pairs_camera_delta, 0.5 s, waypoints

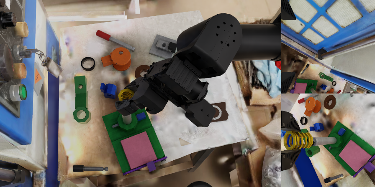R -37 11 870, -45 10 89, -50 80 -34, 40. L -209 256 449, -32 -10 94, 81 -55 21, 108. Camera 1039, 0 -37 -93

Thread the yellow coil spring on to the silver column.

R: position x=-2 y=+5 z=+1 rotation rx=+0.5 ry=+0.2 rz=-1.7 grip=-40
